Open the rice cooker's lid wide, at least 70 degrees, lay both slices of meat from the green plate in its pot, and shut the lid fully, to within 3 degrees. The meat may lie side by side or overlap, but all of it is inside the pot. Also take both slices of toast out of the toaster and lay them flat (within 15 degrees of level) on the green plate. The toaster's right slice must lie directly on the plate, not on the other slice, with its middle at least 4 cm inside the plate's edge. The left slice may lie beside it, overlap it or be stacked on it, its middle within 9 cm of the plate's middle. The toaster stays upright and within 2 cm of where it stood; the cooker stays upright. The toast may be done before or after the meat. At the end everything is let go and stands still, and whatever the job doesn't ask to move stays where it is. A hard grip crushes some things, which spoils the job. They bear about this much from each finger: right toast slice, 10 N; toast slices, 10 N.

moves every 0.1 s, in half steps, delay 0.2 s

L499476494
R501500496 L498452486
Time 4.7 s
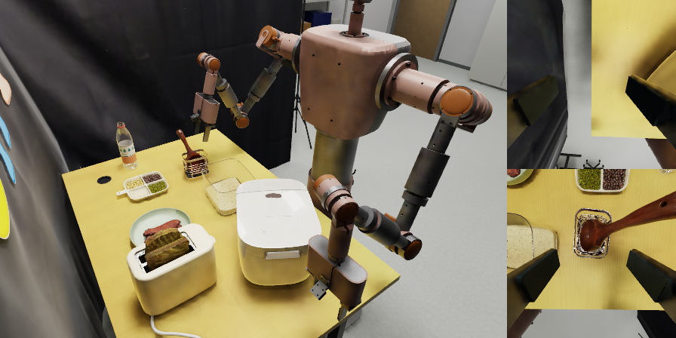C535 R446669552477596483445502583077e487669595 L547681367502600499443502582078e599659395

R501500496 L498440483
L498440483
L497464490
L498488496
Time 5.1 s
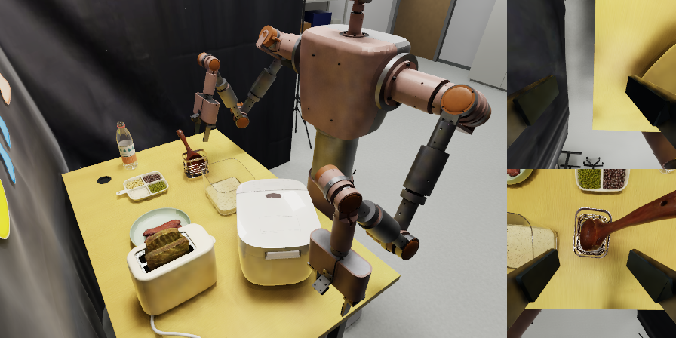C535 R446669552477596483445502583077e487669595 L547670364503600499442502582078e595656393

hold
hold
L492498501e498498499
L468490508499504504500e492490491
L441480520498506509500e482480484
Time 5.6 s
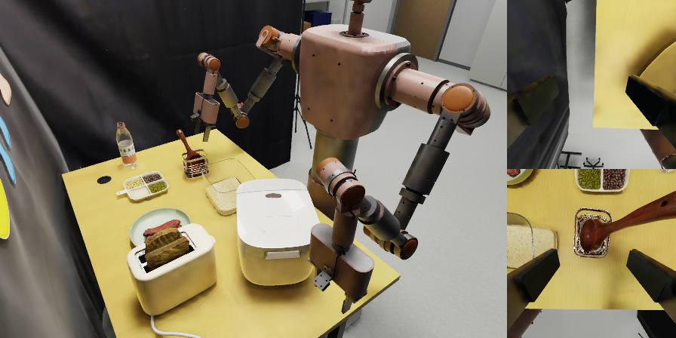C535 R446669552477596483445502583077e487669595 L547669364502600499443502582078e593653391

L417468534499510512500e474468477
L401462552500512513500e465458473
L392458570500512513500e461448469
L395456588504512511500e457438467
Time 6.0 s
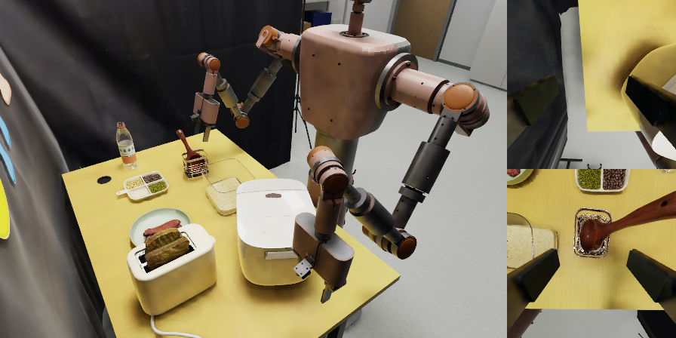C535 R446669552477596483445502583077e487669595 L530663371494600499447498584078e588647387

L407458602506512505500e456430465
L424466613507510501500e457424467
L446476618508506496500e461422469
L471486615509500489500e464420472
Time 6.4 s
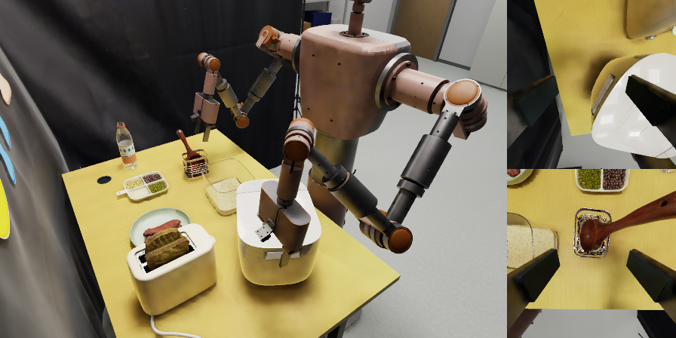C535 R446669552477596483445502583077e487669595 L512656389489599504451491587078e581636381

L491496605508494483500e467418474
L507504592506490482500e472420478
L519508576503486480500e476426482
L528512562502484478500e480432487
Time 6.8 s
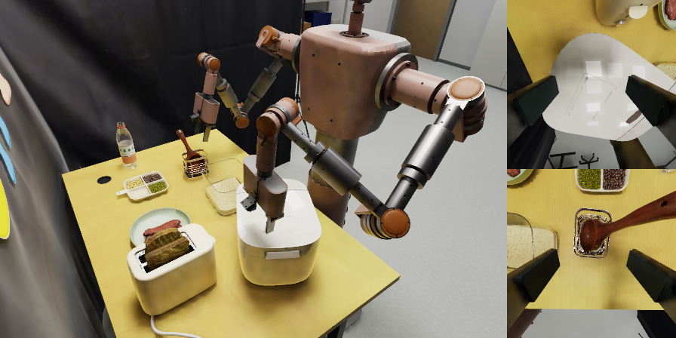C535 R446669552477596483445502583077e487669595 L507654416499599512446490584078e573618375

L530512546500484480500e485440490
L527512531501484483500e489450491
L520510520500488487500e492462494
L513506510499492492500e494478498
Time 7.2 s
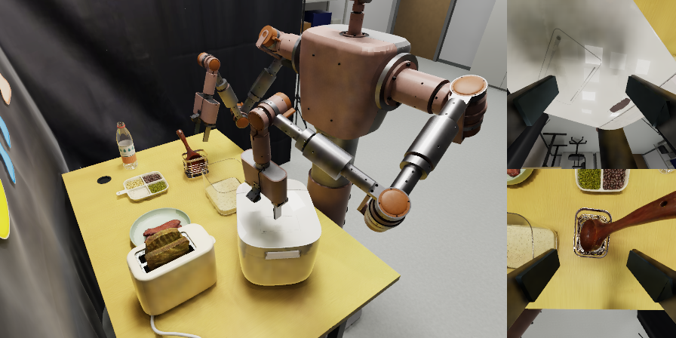C535 R446669552477596483445502583077e487669595 L512656426511598514436496577078e569607373

L505502504e497492500
hold
hold
hold
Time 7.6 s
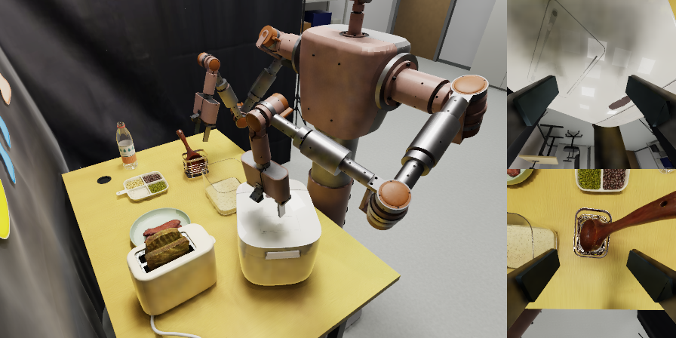C535 R446669552477596483445502583077e487669595 L515657428515598514432500573078e569604372

hold
L500506500
L500514500
L500518500e500548516
L501518498e501560521
L500514503
L500508503
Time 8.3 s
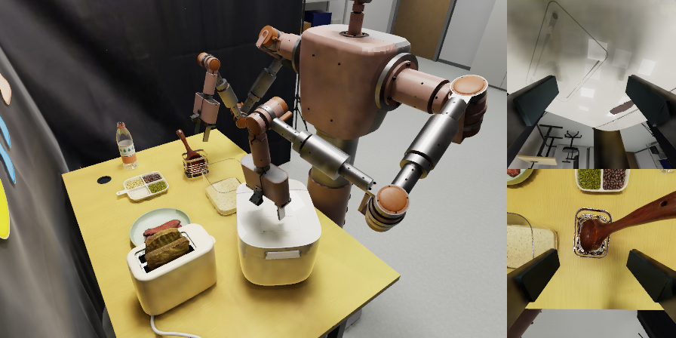C535 R446669552477596483445502583077e487669595 L514660427515598514431500572078e569608374

L500506500e500540520
L500506500e499552527
L501508506
L500506503
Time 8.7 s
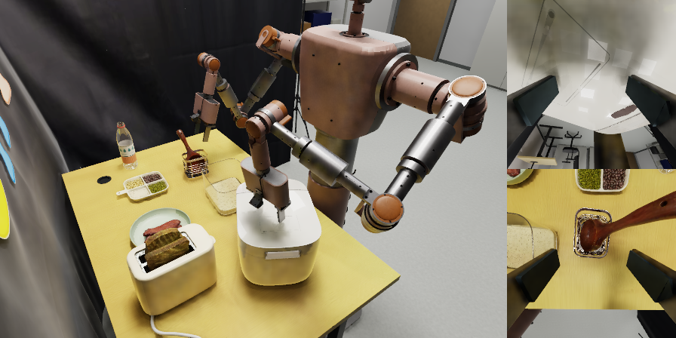C535 R446669552477596483445502583077e487669595 L515661427515598514431500573078e569615377

L500506500e499536524
L500506500e499544530
L502508504
L500506503
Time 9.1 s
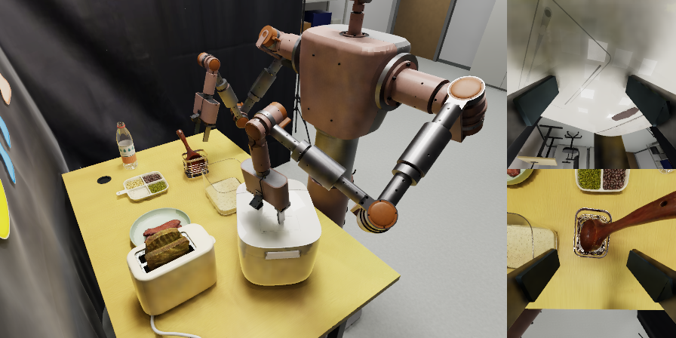C535 R446669552477596483445502583077e487669595 L515663427515598514431500573078e569621380

L500506500
L500506500e501524518
L500506500e500528523
L500508503
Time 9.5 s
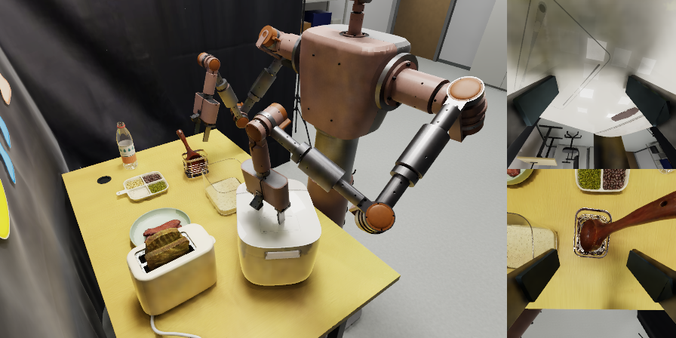C535 R446669552477596483445502583077e487669595 L515663428515598514431500573078e569624382

L500508503
L500500500
L500500500
L502502501
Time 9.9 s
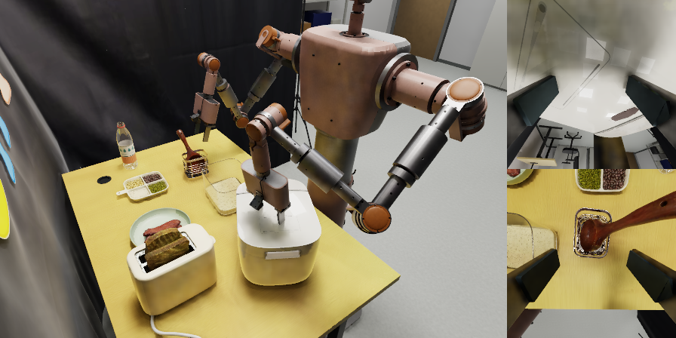C535 R446669552477596483445502583077e487669595 L515663428515598514431500573078e569626384

L500498500
hold
L500498500
hold
L500492500
L500484500
L500488500
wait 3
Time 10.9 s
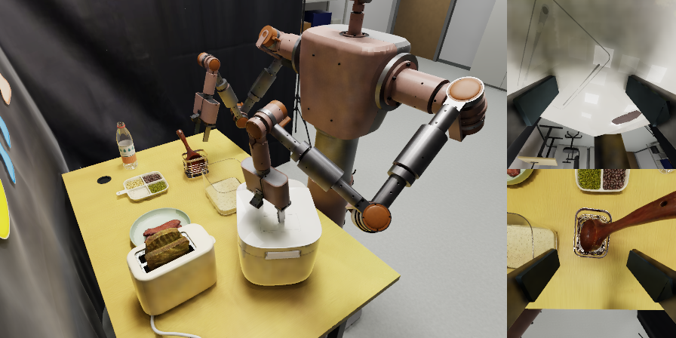C535 R446669552477596483445502583077e487669595 L515661427515598514431500573078e568625384

R492500471 L501480488500488500500
R486498443497500500500 L502458478500478500500
R477494409493500499500 L502434458499468502500
R472494384493502499500 L503420441499458502500
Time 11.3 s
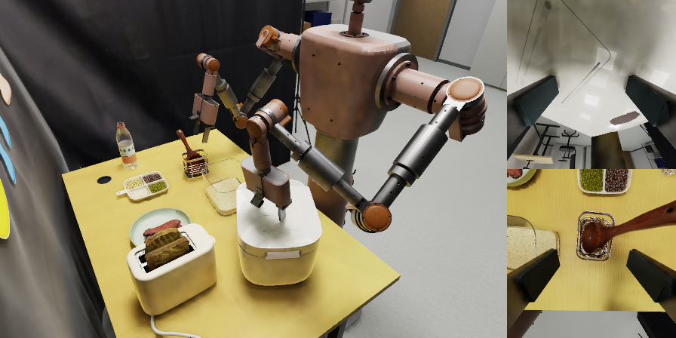C535 R444668546477596482444502583077e486668590 L515657426514598516426500567078e569624383

R470494373493500499500 L502424426500456500500
R470492373493498499500 L504432417500456500500
R470492373493500499500 L506450405499454502500
R471492375493500499500 L505462400499454502500
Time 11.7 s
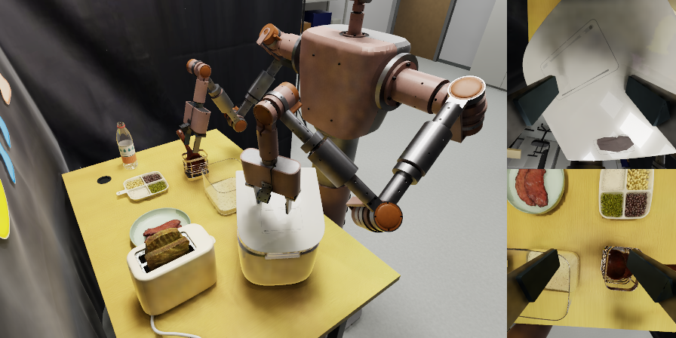C535 R439668525477595478445506583077e484664577 L516644414510598519410500544078e571618377

R471496375493500499500 L507478397500456500500
R471498375493500499500 L507490394500460500500
R472516377493500499500 L507498414500468500500
R473532379e488470460 L505498435502476501500e520504488
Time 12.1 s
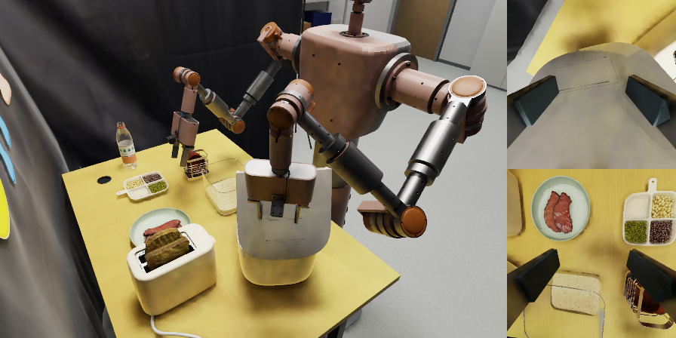C535 R432667499477593473446511583077e483658562 L517637393503598520401500511078e578614369

R475556392496500499500e489478476 L503500464500488500500e506508499
R475574402 L501500488
R481590414498500499500
R483598421497500498500
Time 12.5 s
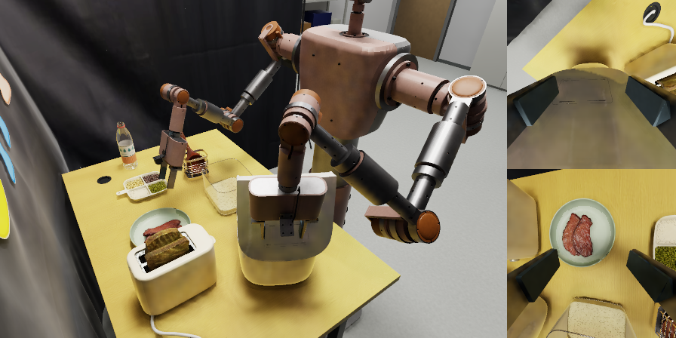C535 R425677472477592468447515583077e482652552 L518636381499598520400500497078e582614366

R487582439e492488491
R491562453498502499500e485488493
R496532476
R498510496 Le495508506
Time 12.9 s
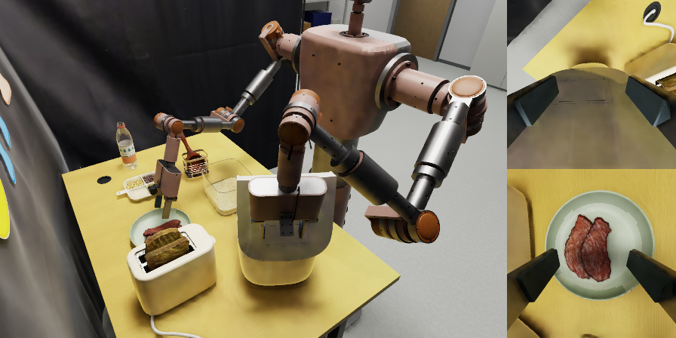C535 R422694458478591466447518583077e482650549 L518636381499598520400500497078e582614366

Le495508506
hold
hold
hold
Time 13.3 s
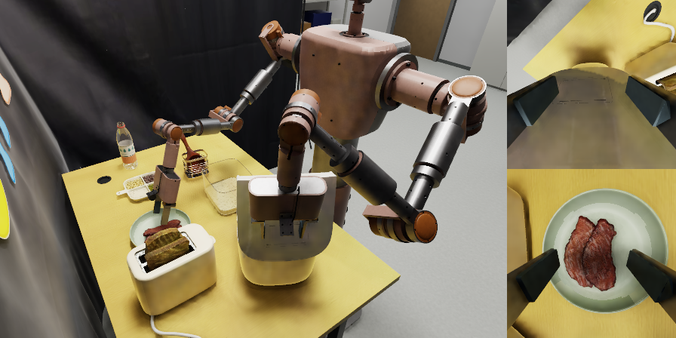C535 R421695457477592467448517583077e481650548 L518636382500598520400500498078e581615367

R492522497
R487544495
R488550496
R491550495502502501500
R496542499
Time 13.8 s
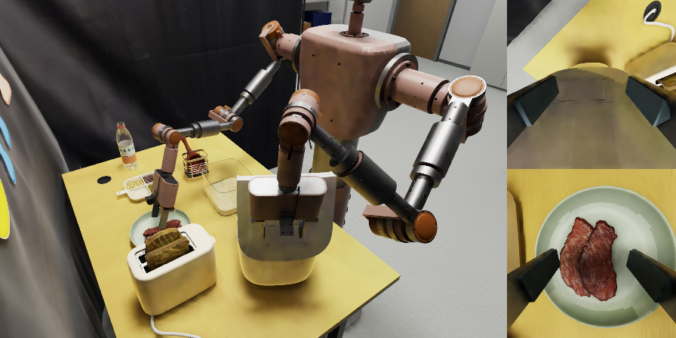C535 R419702456477591466448518584077e481649549 L518636382500598520400500498078e581615367

R499534502e490502513
R500522500e487502513
R499514502
R499506502
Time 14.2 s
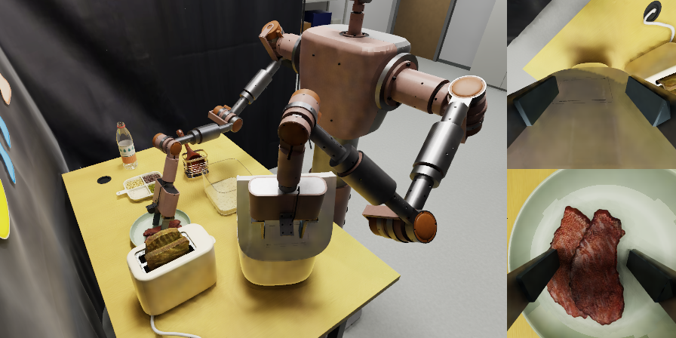C535 R419709455476591467448517584077e481650549 L518636382500598520400500498078e581615367

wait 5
R502504501
hold
R500500503
hold
R500500503500500500494
R502500501500500500494
R500500500500500500488
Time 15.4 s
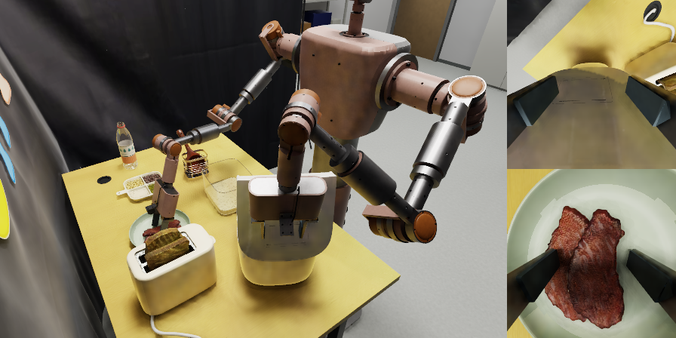C535 R418709455476591467448517584074e480650550 L518636382500598520400500498078e581615367

R500500500500500500488
R499500502500500500488
R499500502500500500488
R500500500500500500488
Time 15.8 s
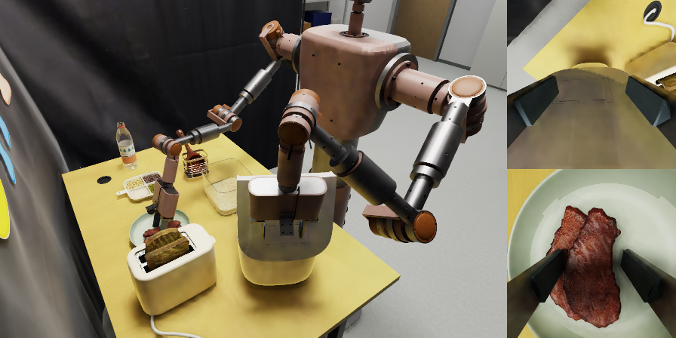C535 R419709455476591466448518584063e480650550 L518636382500598520400500498078e581615367

R500500500500500500494
R500500500500500500494
R500500500500500500494
R500500500500500500504
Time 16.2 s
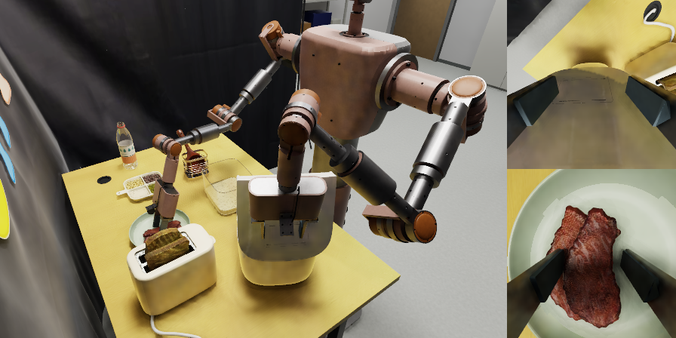C535 R419709455476591466448518584063e480650550 L518636382500598520400500498078e581615367

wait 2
R502486501
R503470500500498500500
R513426500499490502500
R520390500498482503500
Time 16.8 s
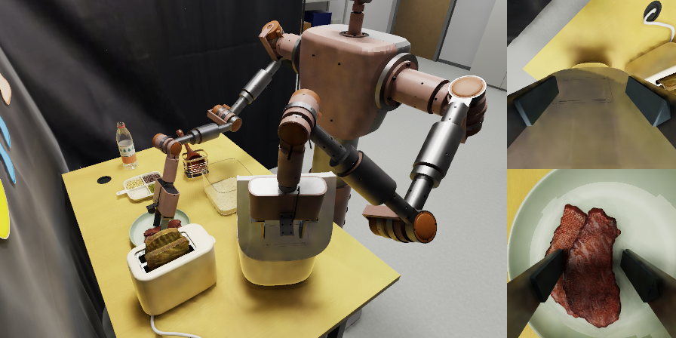C535 R419707456477592467448517584063e479650550 L518636382500598520400500498078e581615367

R521374499495482503500
R521374499496482502500
R525374497498482503500e465470496
R527374495496482505500e466466491
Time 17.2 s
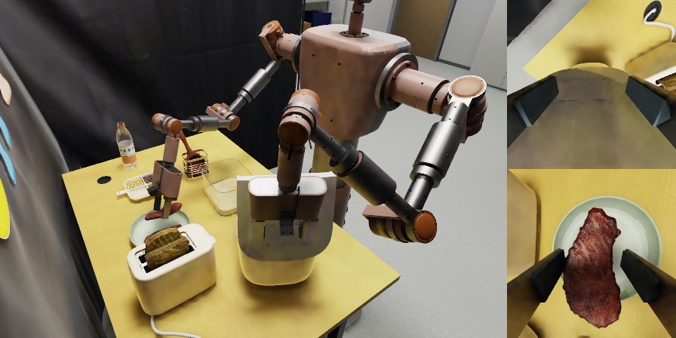C535 R424687457480591464438516577063e477648550 L518636382500598520400500498078e581615367

R544384489495472506500
R562394480495466506500
R584420467495460506500
R603442456494456508500
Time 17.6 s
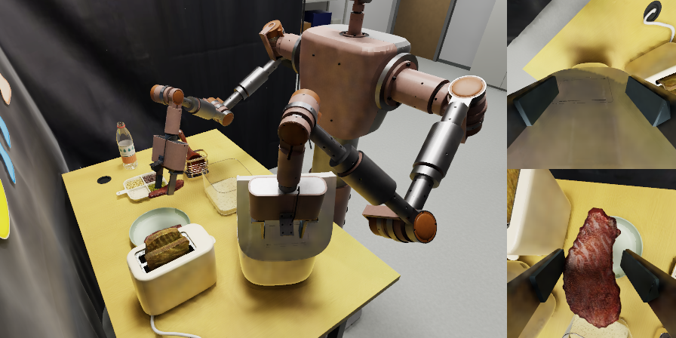C535 R433660456485590459423515562063e472642548 L518636382500598520400500498078e581615367

R614470452493454505500
R615488450495454506500
R618496450495456506500
R619498448495454506500
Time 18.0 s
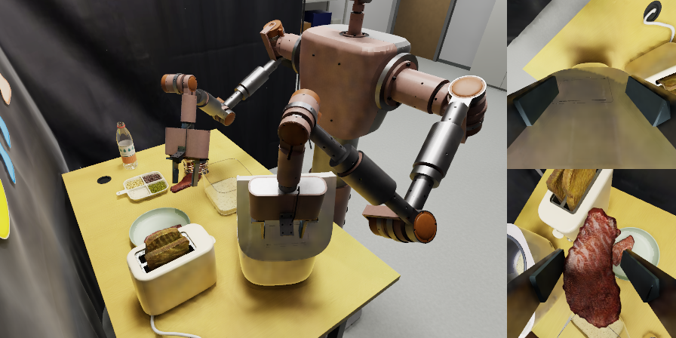C535 R452653448494588453407513536063e475640543 L518636382500598520400500498078e581615367

R618498450495454506500e520494478
R618498450495454506500e517488475
R617500452495454506500
R618498450495454506500
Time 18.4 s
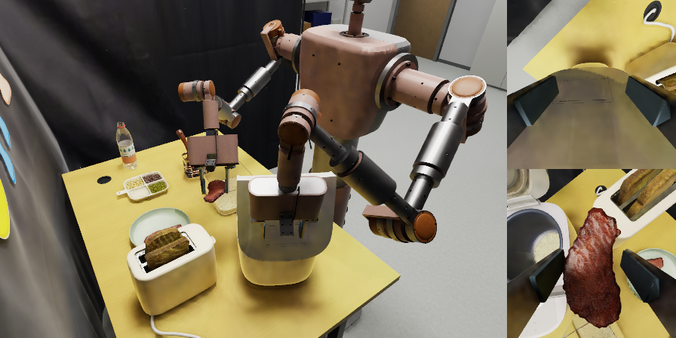C535 R479653436508586450400508497063e481639537 L518636382500598520400500498078e581615367

R618498450495454506500
R618496450495456506500
R609522455496464505500
R598548462499470504500
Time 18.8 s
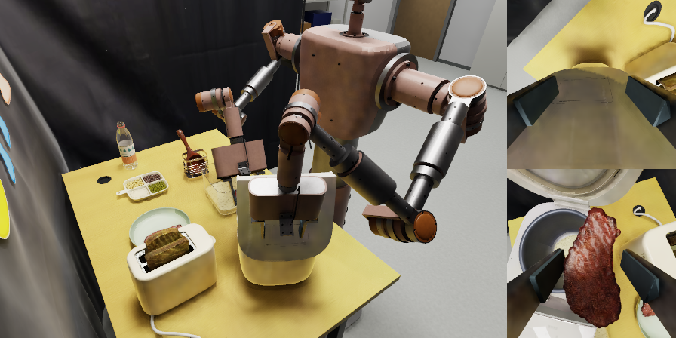C535 R504653426521585452407503463063e485635531 L518636382500598520400500498078e581615367

R564560477500486503500
R534564489
R517536495
R506510499
